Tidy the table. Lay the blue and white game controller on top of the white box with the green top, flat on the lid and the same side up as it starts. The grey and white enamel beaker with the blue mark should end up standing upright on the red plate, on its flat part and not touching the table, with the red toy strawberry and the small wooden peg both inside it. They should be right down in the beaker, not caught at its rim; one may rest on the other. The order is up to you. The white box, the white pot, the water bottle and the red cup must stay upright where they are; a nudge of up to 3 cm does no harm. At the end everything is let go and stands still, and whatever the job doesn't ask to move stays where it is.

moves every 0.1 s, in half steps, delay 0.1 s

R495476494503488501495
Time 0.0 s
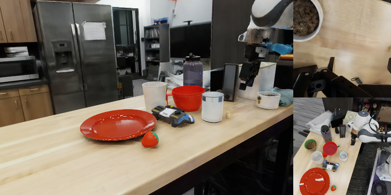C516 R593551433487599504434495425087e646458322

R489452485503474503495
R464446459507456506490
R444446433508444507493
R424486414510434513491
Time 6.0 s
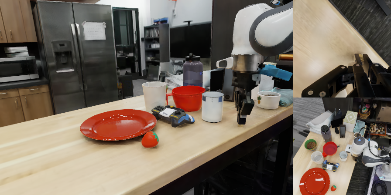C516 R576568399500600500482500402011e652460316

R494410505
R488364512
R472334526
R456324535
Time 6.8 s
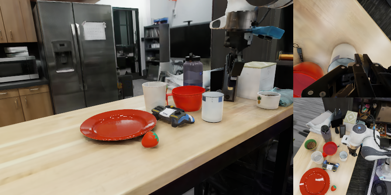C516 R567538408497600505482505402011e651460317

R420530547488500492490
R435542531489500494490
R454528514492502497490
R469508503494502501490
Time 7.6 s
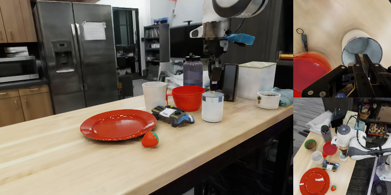C516 R557544417501600502484502401011e638456330

R485488491
R492492493
R499498494
R502500495
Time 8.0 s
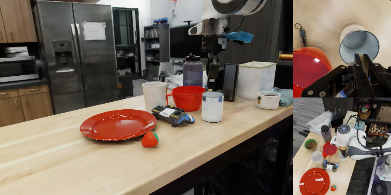C516 R555542416499600501483501401011e638456330

R504502498
hold
hold
hold
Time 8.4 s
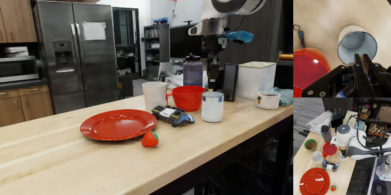C516 R555542416500600500483500401011e638455330

hold
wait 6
R505520498
R510540498
R513564499
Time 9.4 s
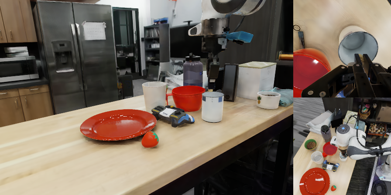C516 R556543416500600500482500402011e637455331

R509582500
R503580503
R501570502
R499546503505498502514
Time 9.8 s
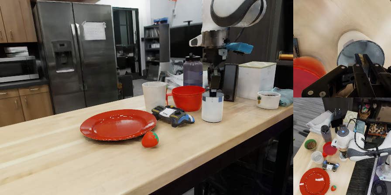C516 R557552415501600498482498402011e636455332

R499526503505498502511
R499510503505498502511
R499504503506498504500
R499480503506498504500
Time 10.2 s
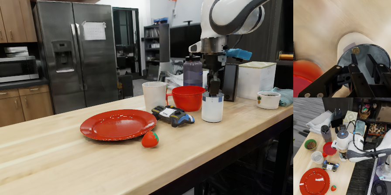C516 R557556415502600498482498402023e635455333

R497454503506498504500
R485416496
R475384487
R443386462504498500515
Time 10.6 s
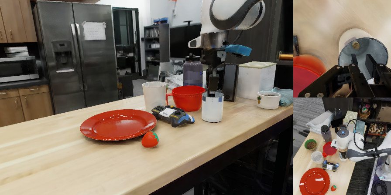C516 R555548416500600500483500402022e636455332

R417400441504500500515
R392436415506498499526
R379462397506498499517
R374488390508498499528
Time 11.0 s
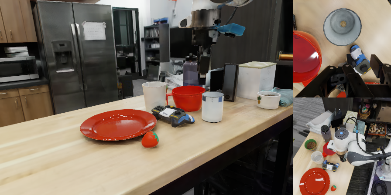C516 R543535408498600503484503401040e636455331

R372502391511498500522
R370518396516496502523
R365528405521494504514
R369550414529490507507
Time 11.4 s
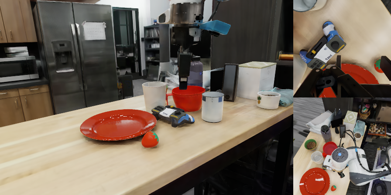C516 R524535389497600508487508401072e632455330

R370566420534488507500
R390582435535488509500
R408594447534488511500
R440588470528490509500
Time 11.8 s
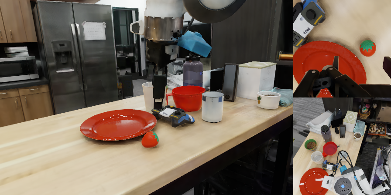C516 R504545374491596525493525403075e624456332

R465576485523492507500
R486548498513496505500
R495524504509498505500
R499508507506498504500
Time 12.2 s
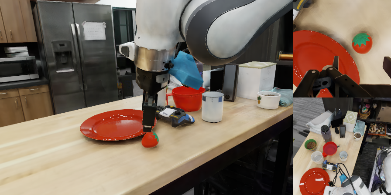C516 R499554372489594532495532405075e619456334

R501502506506498504500
R502502505505500502500
R502502505
R504502505
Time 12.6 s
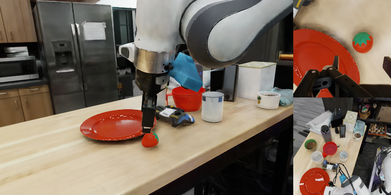C516 R499554372488594533495533406075e619456334

R504502505
R504500505
R503498503
R503496501
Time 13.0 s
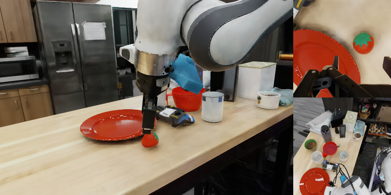C516 R499555373488593534495534406075e619456334

R503496501
R502496499
hold
hold
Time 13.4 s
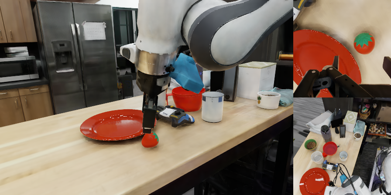C516 R499554373487593534495534406075e619456333

hold
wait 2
R509518500500500500492
R517534503500500500492
R517550503500498500495
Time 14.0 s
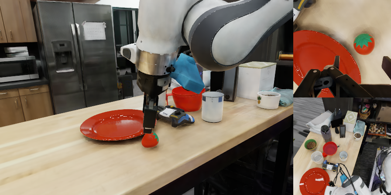C516 R500555373488593534495534406070e619456333

R512560503
R505558502
R498556501
R491540500
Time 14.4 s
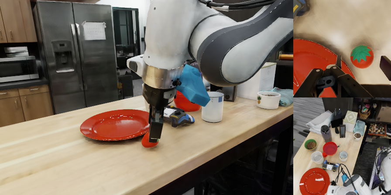C516 R503563373488593535496535406067e619456334

R489526500
R487514501498500501460
R487508501498500501460
R489506500498500501460
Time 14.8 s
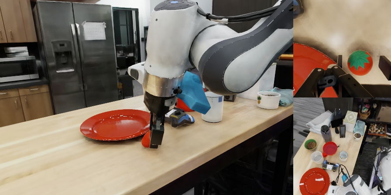C516 R503566373488593535496535406059e618456335

R489506500498500501460
R489506500498500501460
R491506500498500501462
R491506500500500500463
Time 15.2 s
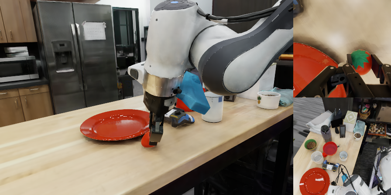C516 R502566373487593535495534406037e617456335

R494506501500500500463
R504480500
R513452501
R548414509495506498490
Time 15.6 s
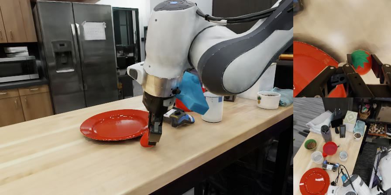C516 R502566373486593535495535406037e618456335

R583380520492510497490
R619364545489518494490
R639360565486524493490
R647378579480532494490
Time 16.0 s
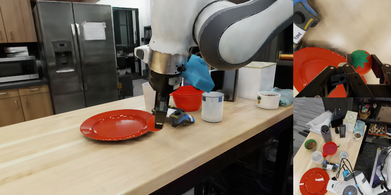C516 R512551380492594532485530406037e627456330

R646396586473534494490
R639412591470538496490
R633420591466538498490
R629432591463540501490
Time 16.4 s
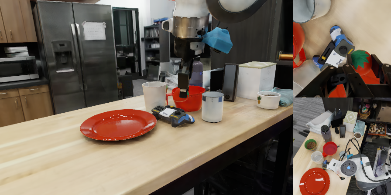C516 R530539394499597524468523408037e637456326

R628442589462540504490
R617472579466540507490
R604500570470536507490
R571524541476528506490
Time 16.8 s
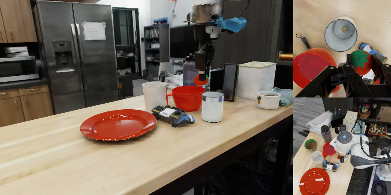C516 R552533414502600509443508419037e638456327

R542538516480520505490
R517530494485510505490
R503516483489504505490
R495502480492500506490
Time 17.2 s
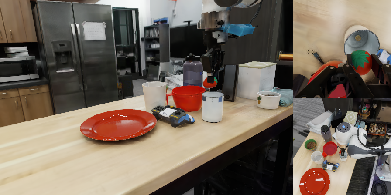C516 R557538418503600502436504424037e637456329

R495496480494500507490
R496494482494500507490
R496494482494500507490
R499494483496498506490
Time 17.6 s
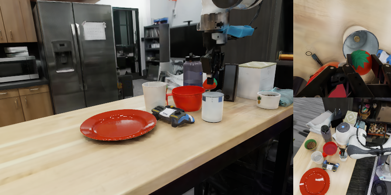C516 R557538417502600501435502424037e637456329

R502494486
R503494488
R504496489
R503500492
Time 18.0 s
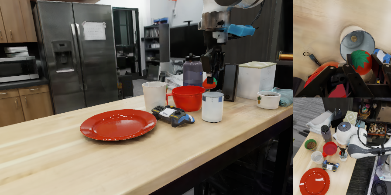C516 R557537416500600500435500424037e638456329

R503502497
hold
hold
hold
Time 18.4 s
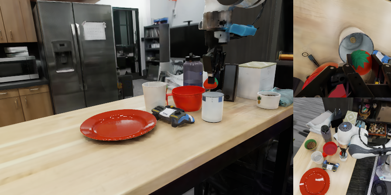C516 R557537415500600500436500423037e639456328

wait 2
R499518503
R496536502
R497552503
R494562507
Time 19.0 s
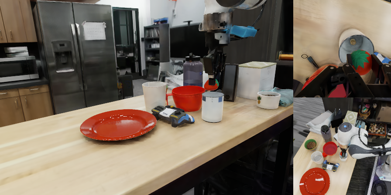C516 R558540415500600499436500423037e639456328

R493562508
R491556509
R491538509
R491522509
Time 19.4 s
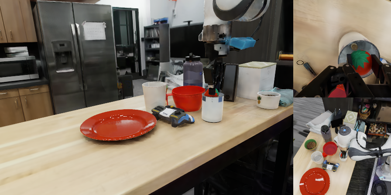C516 R558548415501600499436500423037e638456330

R491510509503500501514
R491504509503500503506
R493502508503500501506
R495502504
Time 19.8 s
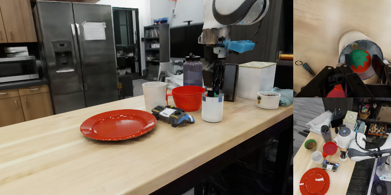C516 R557549416500600500436500423042e637455330

R498486501
R498466501
R500464500500500500540
R502468499499500498540
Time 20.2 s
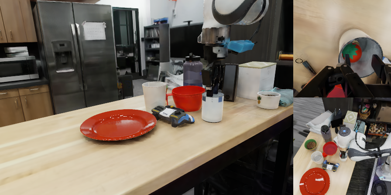C516 R556548416500600500436500423044e637455330

R505476496499500498540
R507482492498500496532
R507484492498500496523
R507484492498500496515
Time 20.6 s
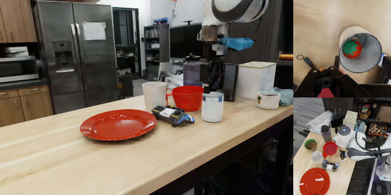C516 R556547417499600501436500423077e637455330

R506484493499502498506
R505488496
R504494498
hold
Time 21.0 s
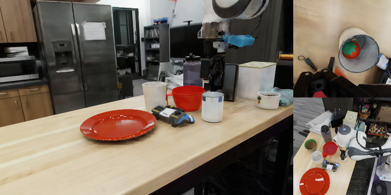C516 R557544416500600500436500423087e638456330

hold
hold
hold
hold
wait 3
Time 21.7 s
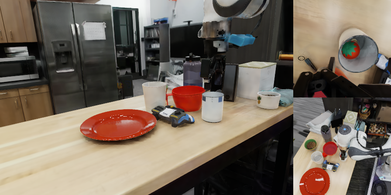C516 R557544415500600500436500424087e638456329

hold
hold
R501522502
R501542502
R501556502
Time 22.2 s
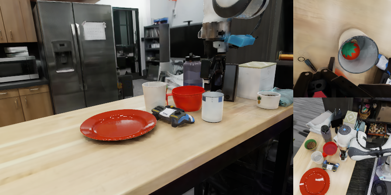C516 R557545415500600500435500424087e638456330

R498564505
R497560508
R497552508
R497534508503498501460
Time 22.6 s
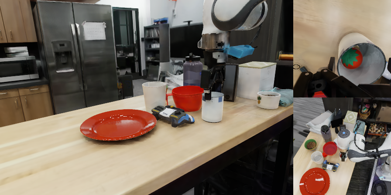C516 R557555415501600499435500424087e636455331

R496518506503498503460
R496506506503498503460
R496502506503498503460
R496502506503498503460
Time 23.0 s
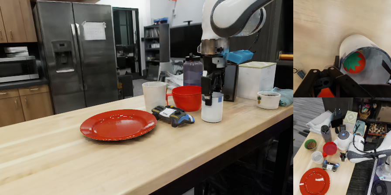C516 R557557415502600498435500424073e635455332

R496502506503498503460
R494474507503498503460
R495448504
R477402502
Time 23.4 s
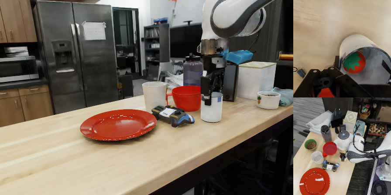C516 R557556415501600499435500424073e635455332

R462362499
R422360491
R387374483
R350416473
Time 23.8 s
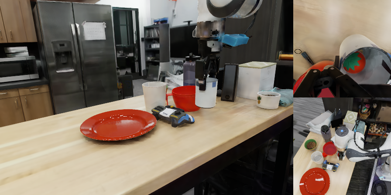C516 R550541416500600502436501423073e634455332

R323452468493502499490
R308480468490502498490
R303494472489502496490
R302498475489502496490
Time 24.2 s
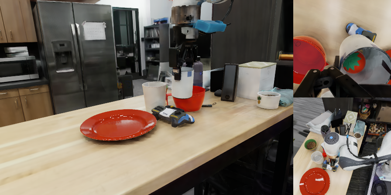C516 R523533411498600504437502423073e623456339

R304498478491502495490
R307510481493502494490
R309520485495502494490
R328544487495504494490
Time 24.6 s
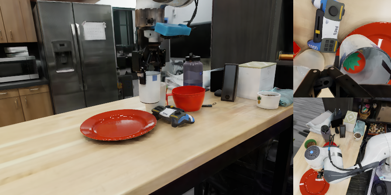C516 R496535406498600501437500422073e605461350

R346564490497504493490
R388566495497504493490
R422560498499502494490
R454532501
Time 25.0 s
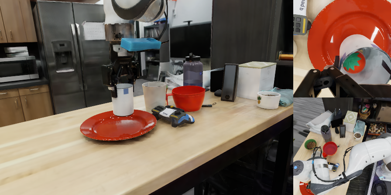C516 R477546404499600500436499423073e591470358

R475506503
R487490501
R493484499
R497486497
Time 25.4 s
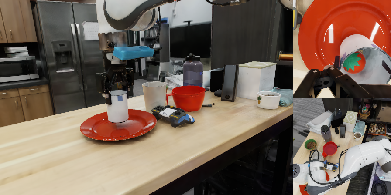C516 R475549405499600499436499423073e587473360

R498490495
R500494496
R502498495
R502500499
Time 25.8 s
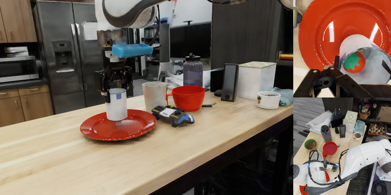C516 R474547404500600500436500423073e587473360

R502502504
R502502505
R502502504
hold
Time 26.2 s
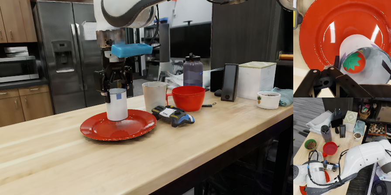C516 R474547405501600500436501424073e586473360

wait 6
R500518500
R500538500
R500550500
R500560500
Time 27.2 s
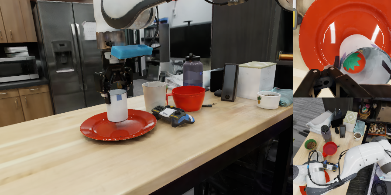C516 R475550404502600500436501423073e585474360

R497546499
R497530499
R498514501502500504515
R498504501502500504515
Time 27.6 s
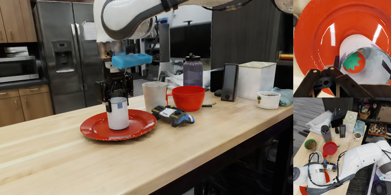C516 R475555404502600499436501423073e585475361

R498502501502500504515
R500504500502500504509
R505478496
R511452491
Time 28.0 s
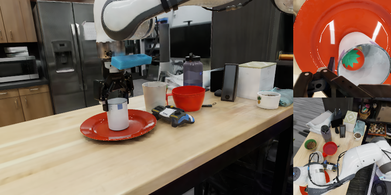C516 R473555404500600500436500423087e585474360

R529424476
R548408461
R588420462497502497500
R625440470496504495500
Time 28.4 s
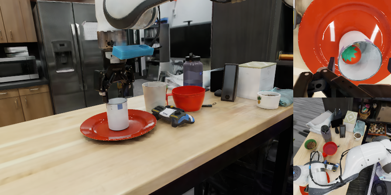C516 R475546403499600502436501423087e589471358

R658474495494508496500
R682498519494508496500
R686528537495510498500
R678550545496512502500
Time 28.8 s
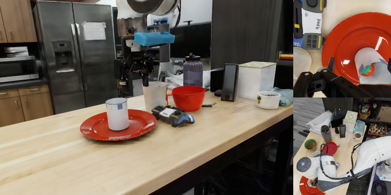C516 R495540404501600502432502426087e602463352

R648574537496516502500
R620588527495518504500
R576584512495514504500
R542572501497512503500
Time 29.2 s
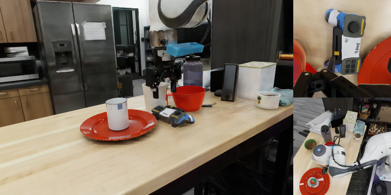C516 R518552413502600501425502434087e614458347

R517542494497506503500
R502516490
R497498493
R493492494
